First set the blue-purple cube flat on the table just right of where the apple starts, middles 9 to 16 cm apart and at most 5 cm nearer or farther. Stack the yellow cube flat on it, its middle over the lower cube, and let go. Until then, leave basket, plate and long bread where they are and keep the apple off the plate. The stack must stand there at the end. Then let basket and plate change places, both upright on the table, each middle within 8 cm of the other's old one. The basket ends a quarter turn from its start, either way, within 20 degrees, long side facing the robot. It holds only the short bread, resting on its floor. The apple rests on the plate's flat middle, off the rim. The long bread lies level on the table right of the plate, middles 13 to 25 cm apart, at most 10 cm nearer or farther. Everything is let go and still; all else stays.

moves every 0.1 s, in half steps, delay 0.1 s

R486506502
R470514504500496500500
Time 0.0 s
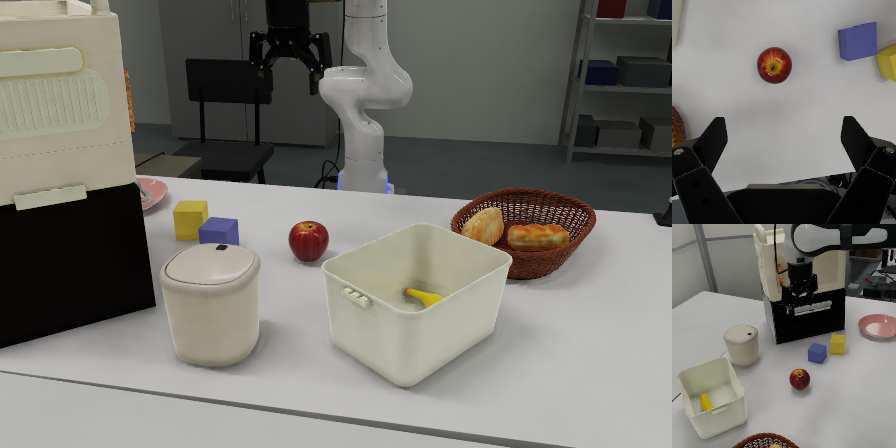C525 R479561514501600495410503543088e511509630

R444550507502492501500
R423584508501488502500
R409620510502484501500
R406640513502482501500
R409646514502480501500
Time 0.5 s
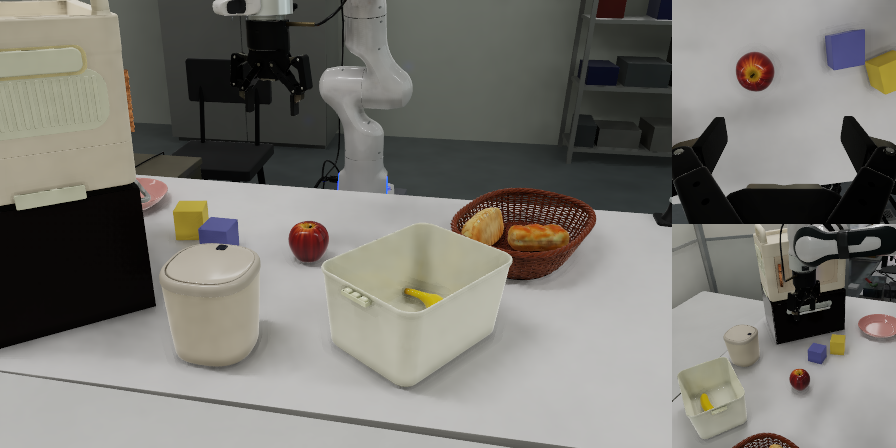C525 R466576516501600498407501538088e509510628

R412646513501480502500
R414642513501480502500
R416640512501480502500
R418638512501480502500
R422634509501482502500
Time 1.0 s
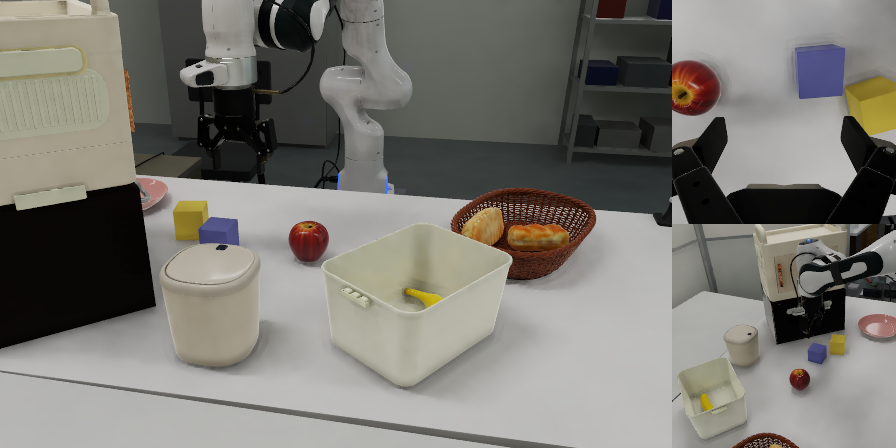C525 R450605519499600500404499527088e504513622

R437614504500486500500
R451594501498488501500
R472556495498492499500
R486524493496494499500
R496502493496496499500
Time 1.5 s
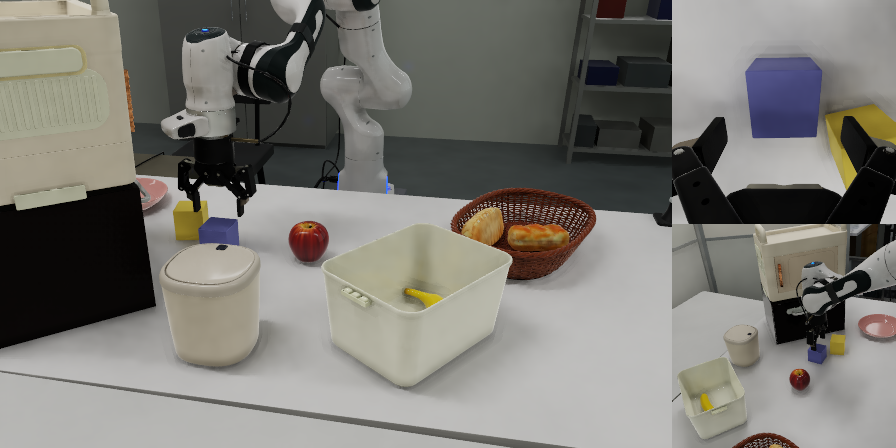C525 R441623521498600502402498522088e499518616

R498492492496496499500
R498490494
R500490494
R501492496
R499492498
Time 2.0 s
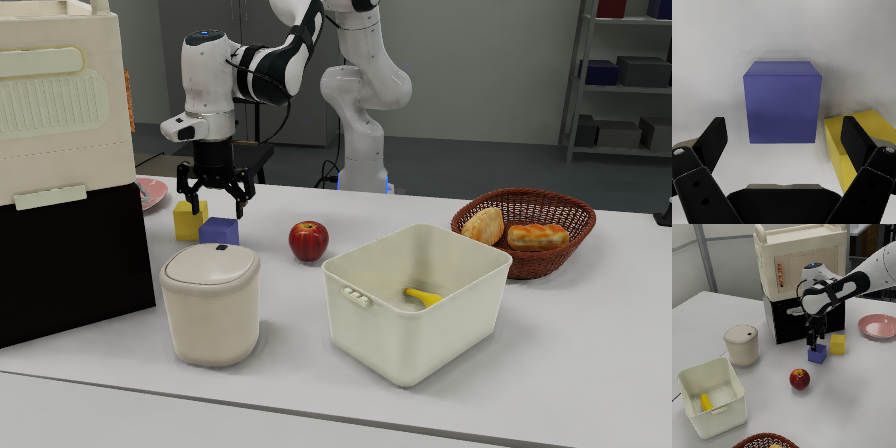C525 R441623520498600501402498520088e499518615

R500494500
R498496501
hold
hold
hold
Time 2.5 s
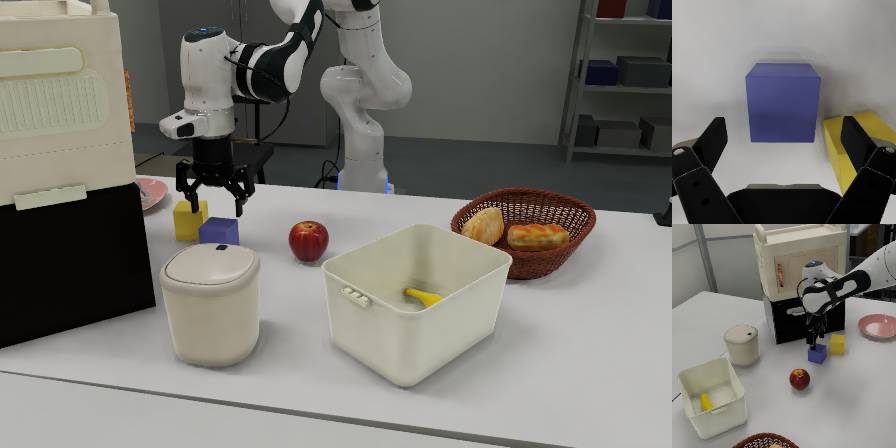C525 R440622520499600500402499520088e499518615

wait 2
R501524498
R501546496499502498500
R501562496
R499572496
R499564496
R499554496
R501534496
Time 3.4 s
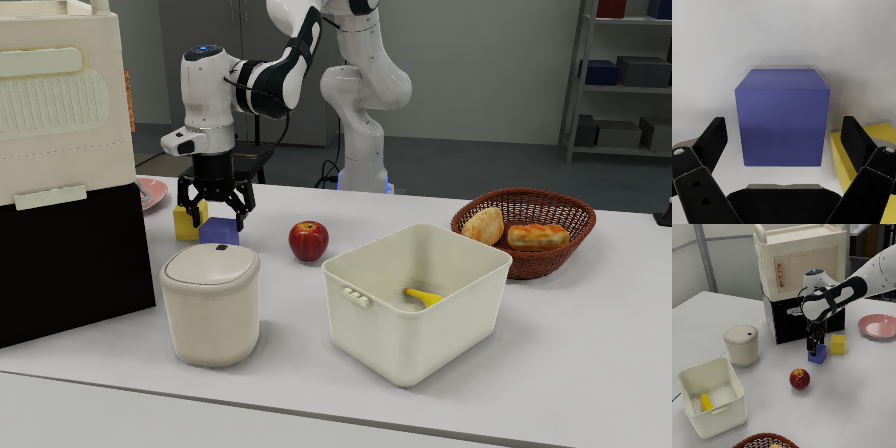C525 R440631520500600500402500521088e498520613

R501520496
R501512496
R501508496
R501510498500500500460
R501508498500500500460
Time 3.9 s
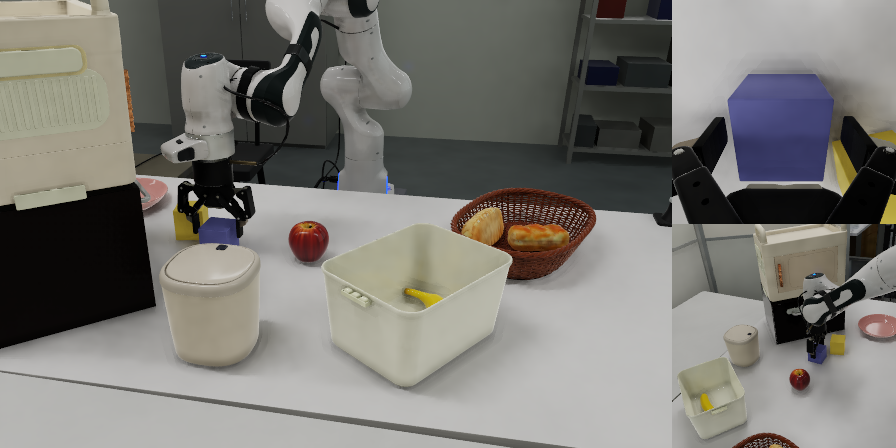C525 R440633519499600500402499521088e497521612

R502506499500500500460
R502504499500500500460
R500500500500500500460
R500500500500500500460
R500500500500500500460
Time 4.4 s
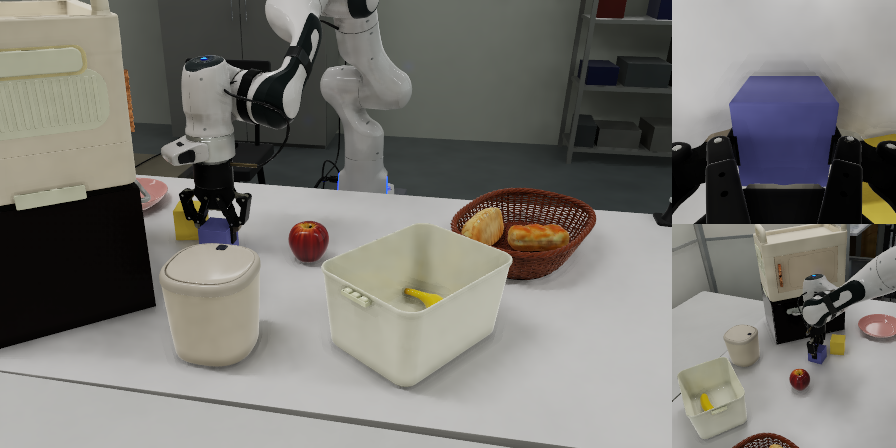C525 R440634519500600500402500521057e497521612

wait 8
R504478501500494500490
R506456500500490500490
R530442504501480502490
R552432509501474502490
R569456517502470501490
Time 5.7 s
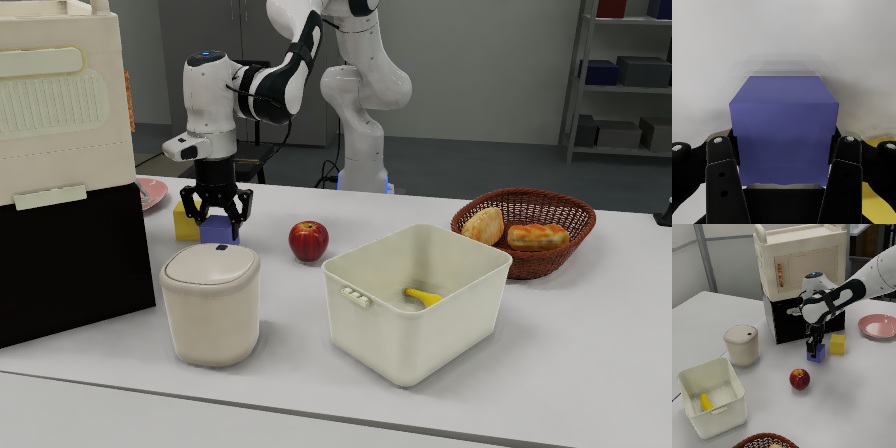C525 R443630517500600497401500514057e498520613

R575484525504468501490
R555514529507476502490
R532532527505484503490
R510532520503490505490
R498528517503494505490
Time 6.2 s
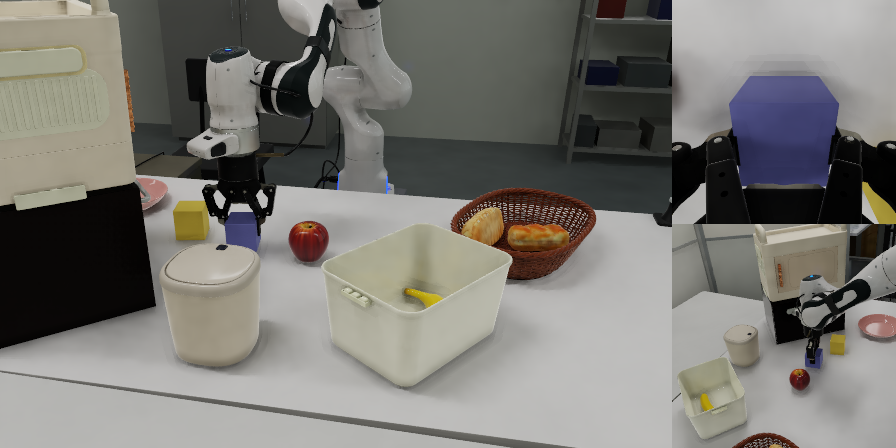C525 R453631519502600498400502501057e501517616

R495516512502496506490
R493506506502498506490
R493500504502498506490
R493498504
R493498504
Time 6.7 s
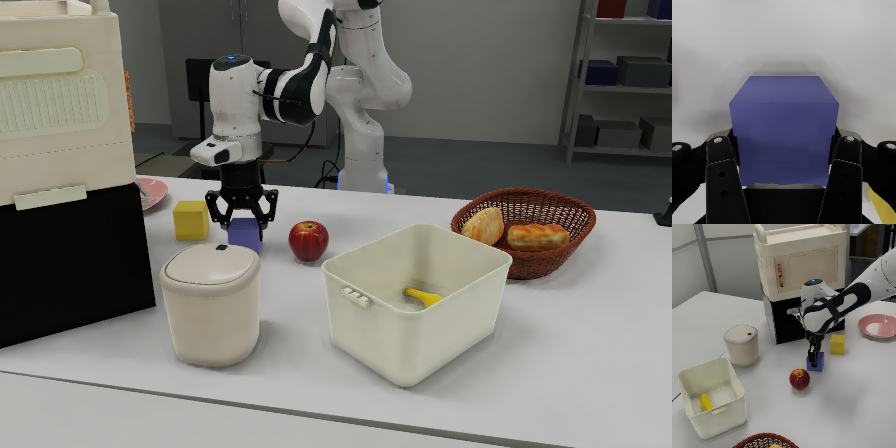C525 R453634520501600498400501500057e501517616

R493498504
R495498503503498503531
R497498503502500501531
R499498502502500501531
R499498502501500502524
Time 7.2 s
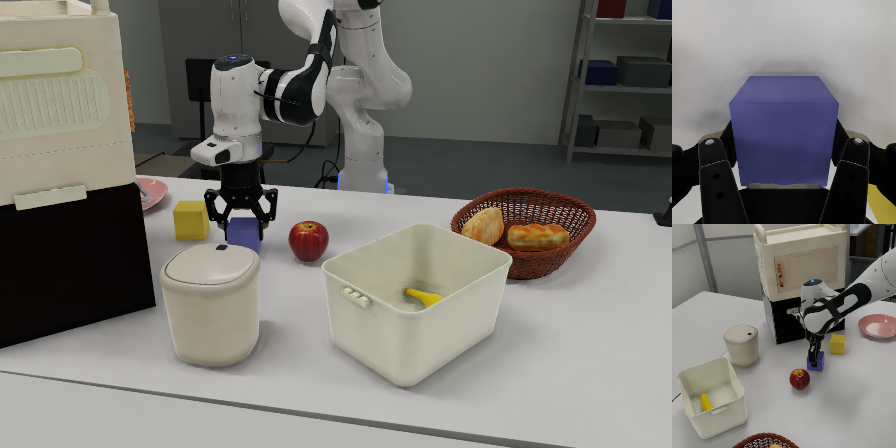C525 R453634520500600499400499499077e501517616

R501498502500502500512
hold
hold
hold
hold
hold
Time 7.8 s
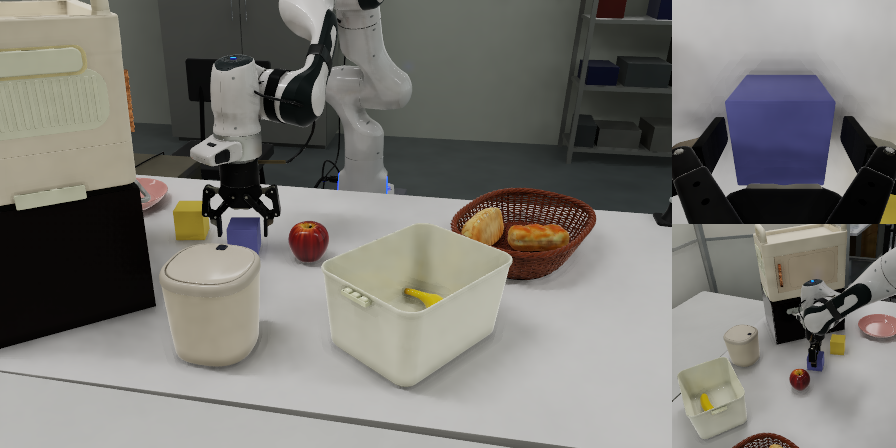C525 R452633520499600499400499499088e501517616

hold
hold
hold
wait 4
R502472501
R502446501
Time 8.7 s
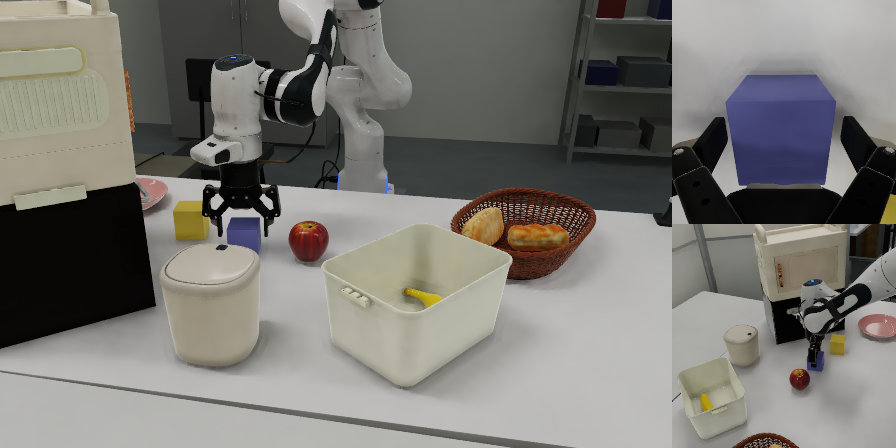C525 R452633520499600499400499500088e502517617

R492420508
R481404515
R438416539
R399436562
R365466582
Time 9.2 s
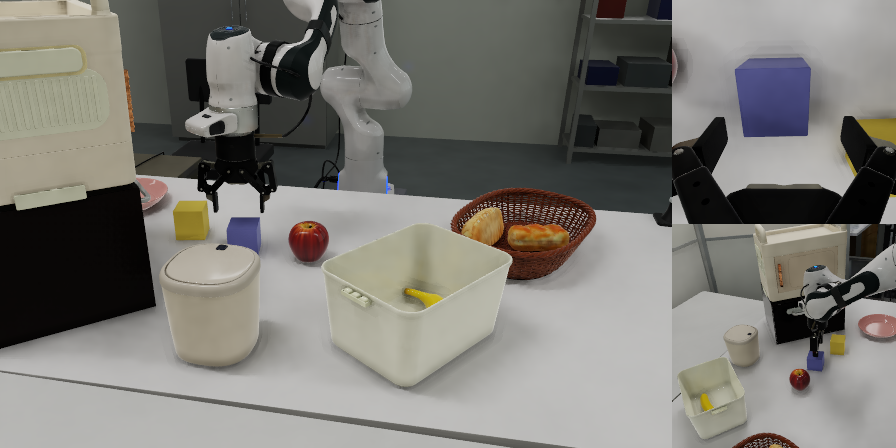C525 R447619524499600498400499502088e502514622

R347486593504494499500
R370508578503494497500
R398520559501494498500
R441520526501492498500
R472518503501492498500
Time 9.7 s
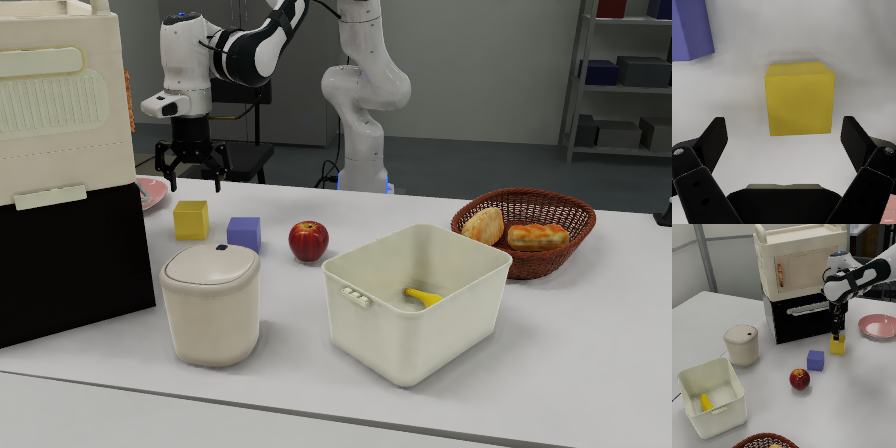C525 R424617541499600499400499503088e498513626

R487514491501492498500
R490510486499494498500
R490508486499494498500
R490508486500494500500
R490508486
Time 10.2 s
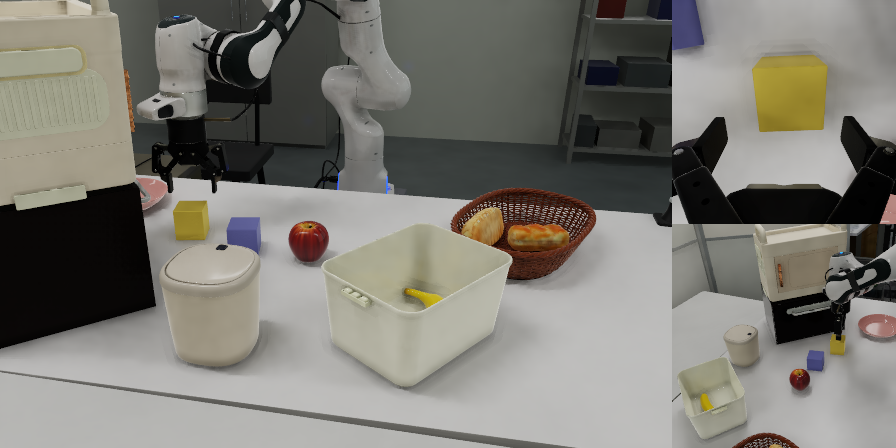C525 R424618541499600499400499501088e497513626

R491506490
R492504494
R495500497
hold
hold
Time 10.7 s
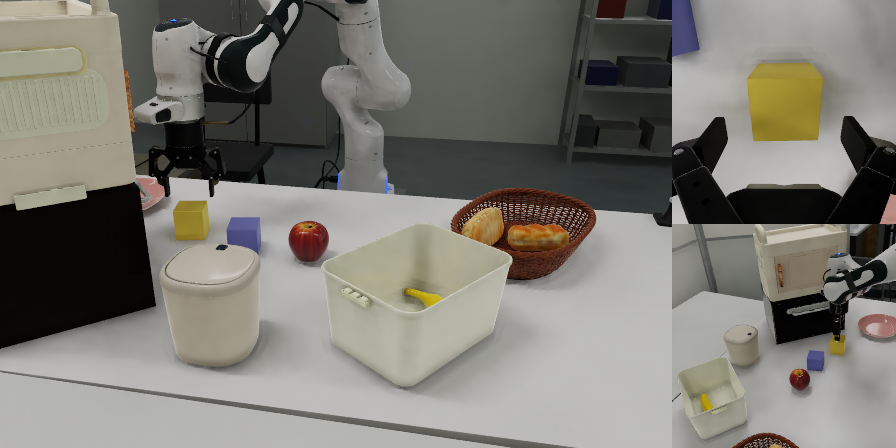C525 R423620539499600499400499499088e496514624

R501498504
R503498503
R503498503
R503498503
R503498503
R503498503
R503498503
R503498503
R503498503
R503498503
R503498503
R503498503
R503498503
R502522499
R501548496
R501566496
R495576491
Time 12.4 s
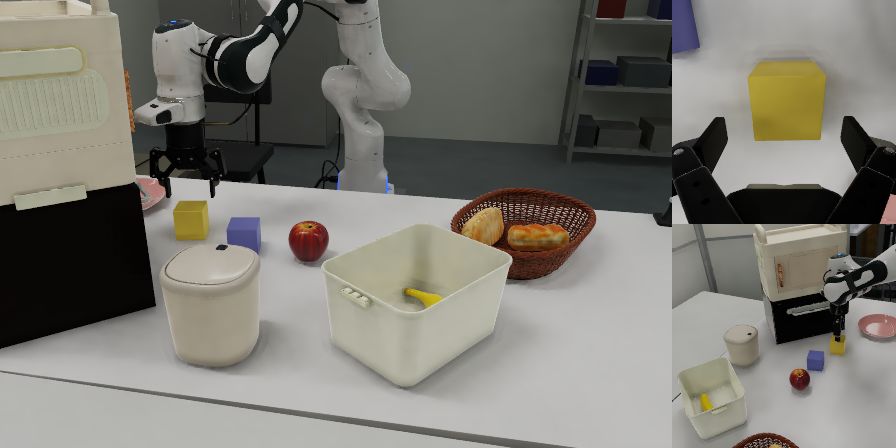C525 R424622540500600500400500499088e496515624

R491570490
R491560488
R489540489
R490524486
R490514486
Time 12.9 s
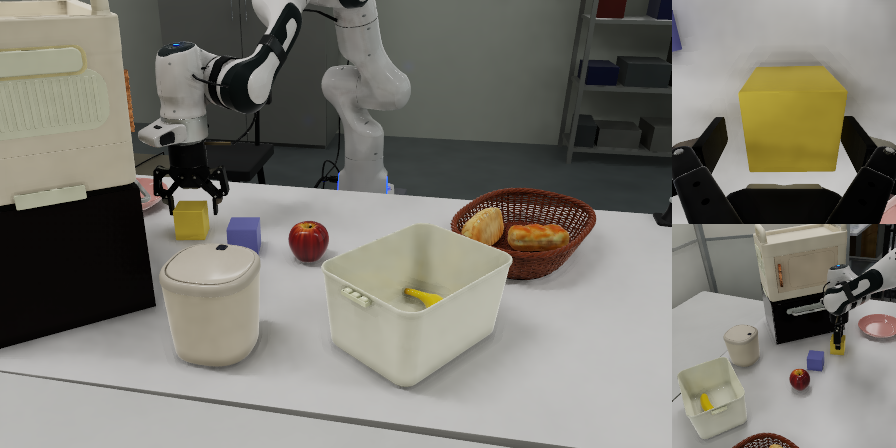C525 R424631540500600501400500499088e494516621

R491512488
R491512488496500501460
R491512488496500501460
R491512490498500501460
R494510493498500501460
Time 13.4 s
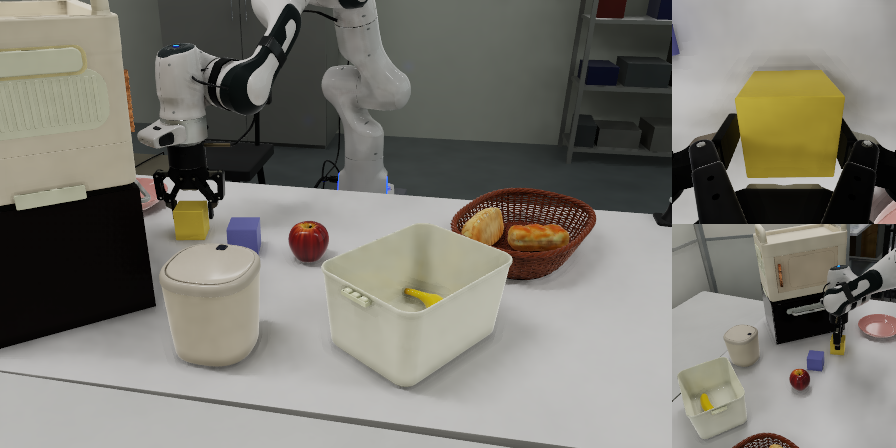C525 R423631539500600500400500500058e494517621

R495506495500500500460
R495506495500500500460
R497506497500500500460
R497506497
R497506497
R497506497
R497506497
R498506499
R498506499
R499506498
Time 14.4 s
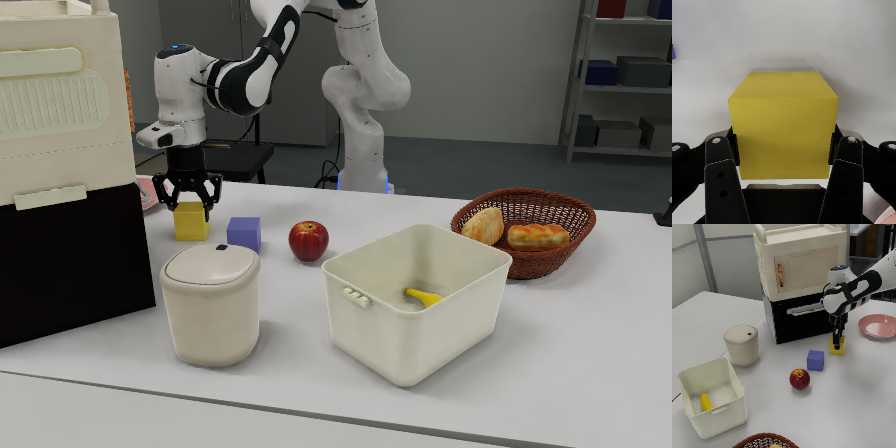C525 R423631539499600499400499500058e494517621

R499506498
R499506498
R499506498
R499506498
R499506498
R499482498
R499460498
R509420494
R521384492502498499490
R548366485
R569362479
R597388468504498501490
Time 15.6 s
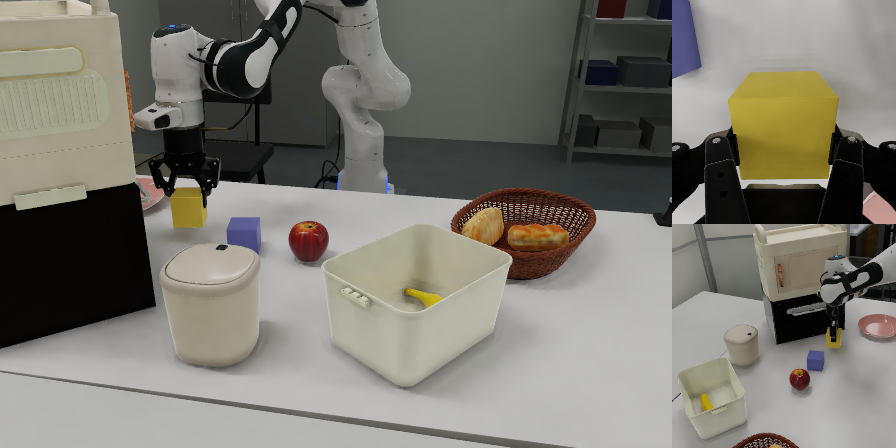C525 R425617533500600497400500497058e496515622

R617418458507500502490
R621450457507502502490
R617472458507502504490
R594496473507504504490
R573512485510504506490
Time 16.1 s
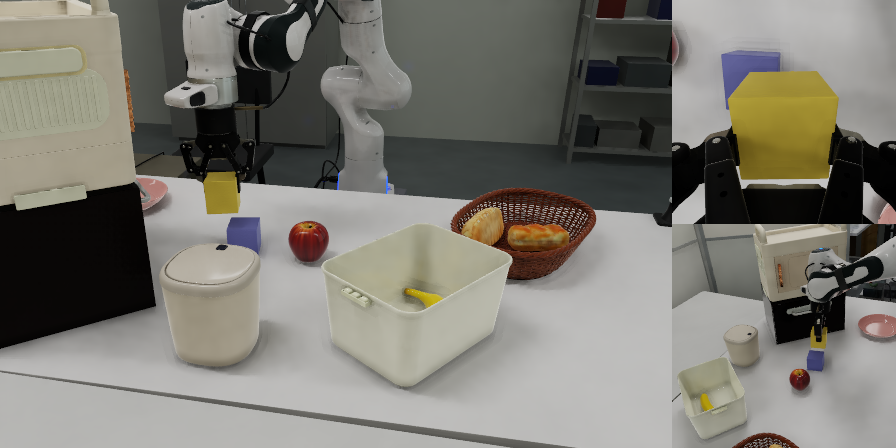C525 R447609521502600496400502494058e502513623

R540526502508506506490
R516536512508506506490
R500534516506506507490
R496528518504506507490
R496512516504506507490
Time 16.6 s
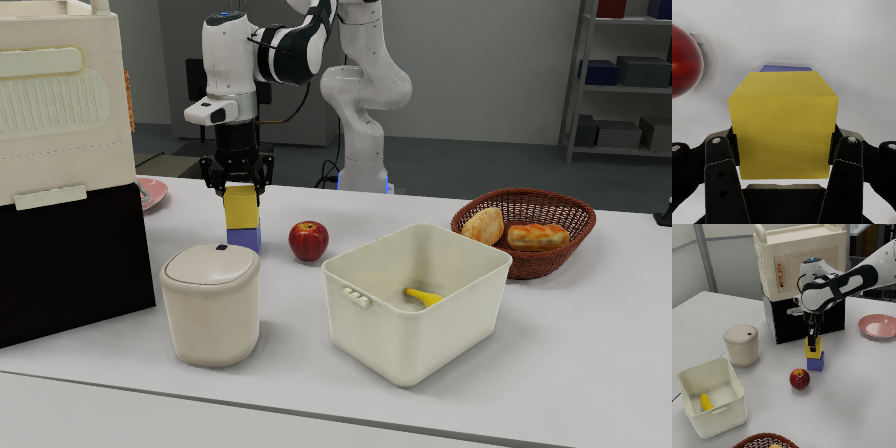C525 R453617519502600498400502494058e503514621

R496500516504506507490
R498498517504504507490
R498498517504504507490
R498498517504504507490
R499498519504504507490
R499498519503504505530
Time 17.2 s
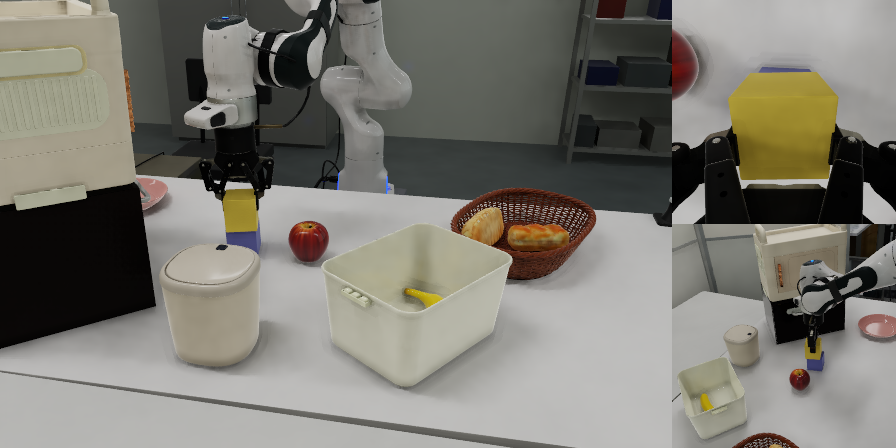C525 R452617519501600498400501495058e503514621

R500498516503504503530
R500498516502502501530
R499496511502502501523
R501488502500500500511
R503486497
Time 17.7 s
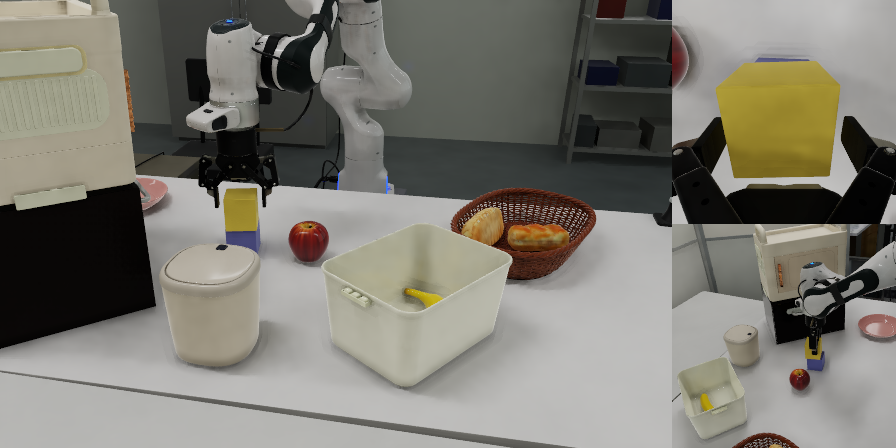C525 R452618521499600500400499497088e503514621

R505488497
R504494499
hold
hold
hold
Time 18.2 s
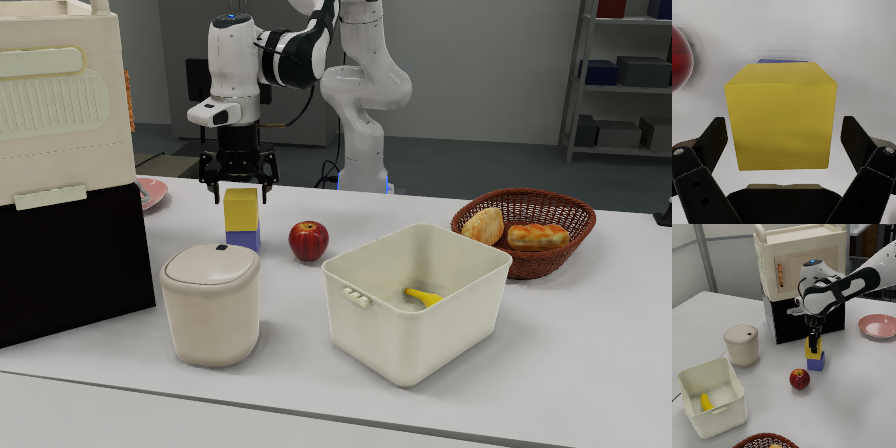C525 R452616521499600499400499496088e503513622

hold
hold
hold
hold
R501500496
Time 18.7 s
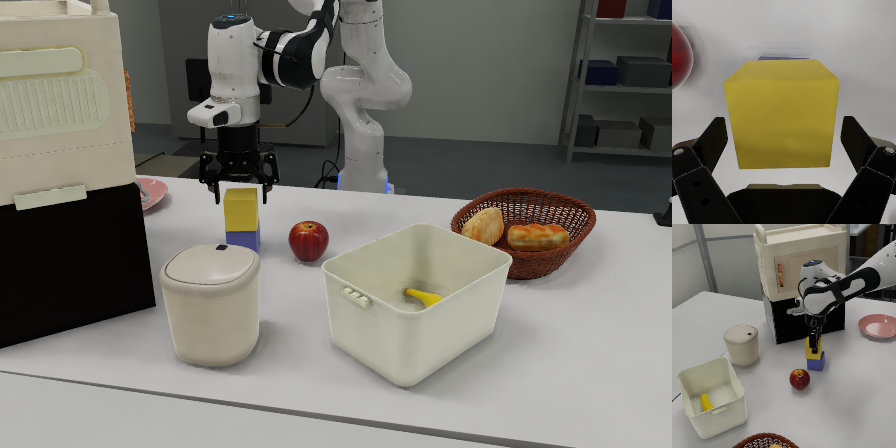C525 R452616521499600500400499497088e503513622

R501500496
R501500496
R501500496
R501500496
R501500496
R499500496
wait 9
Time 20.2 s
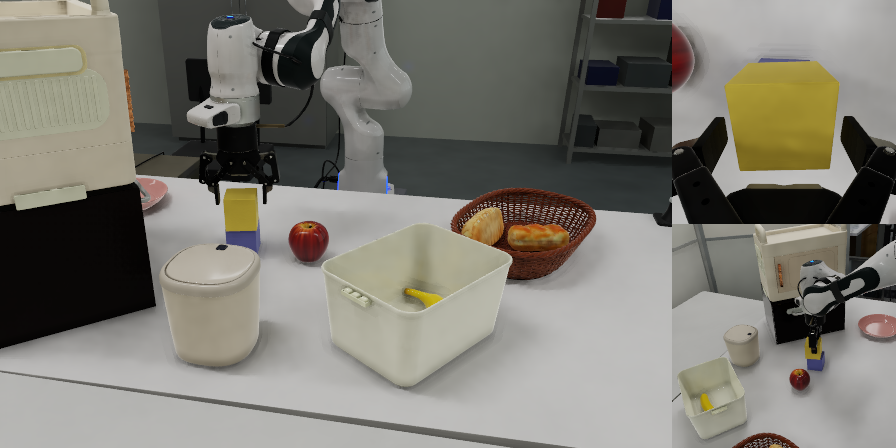C525 R452616521499600500400499497088e503514622

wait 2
R500472500
R500446500
R492406508501504510494
R485378521501508518494
R454394562503512532485
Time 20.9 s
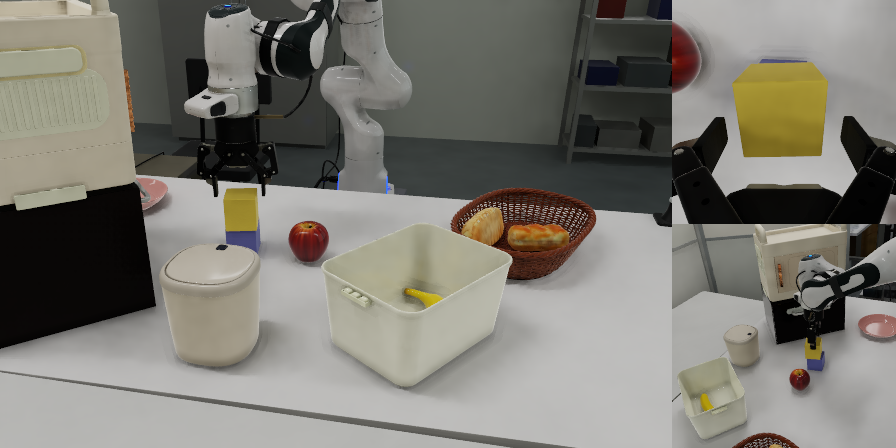C525 R450605521496600500400496497082e504512625

R428422596505518542490
R406476629507522548479
R397520650506522552488
R396554654504522555477
R400570653502520555488
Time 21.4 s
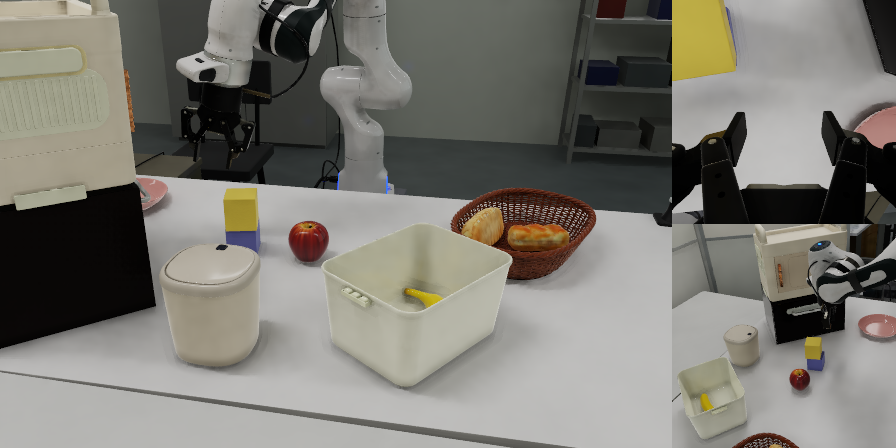C525 R432601539470595508405470506061e506508633

R407574649500520554478
R410574644498518554488
R418572634497516551480
R427572621496514547490
R447568587493508535488
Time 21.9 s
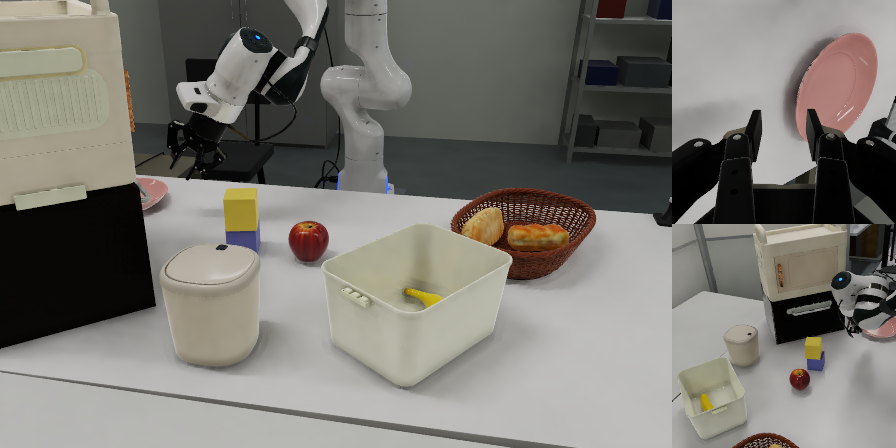C525 R410614566441579519422439515029e505507638

R463566555492504525500
R485550523493500514500
R501532502493498506500
R508518492493498504500
R510508489492496502500
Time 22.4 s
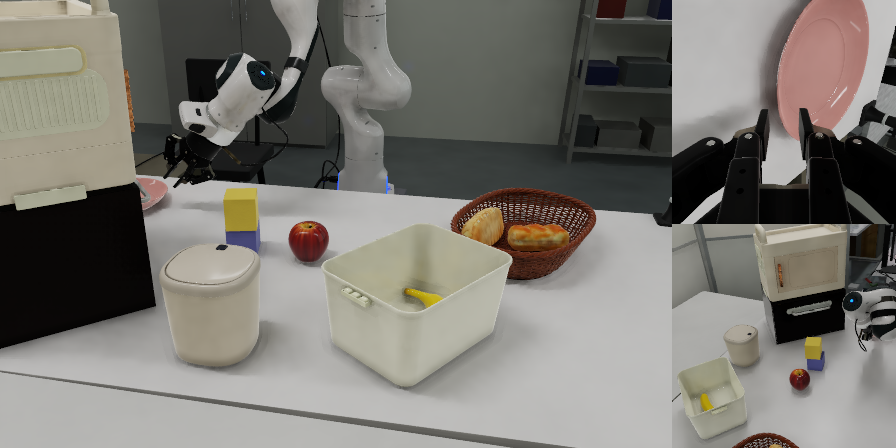C525 R404622574435573522429431517026e503508637

R510506489492496502500
R510506489492496502500
R509506494494496502500
R510506499
R509504502
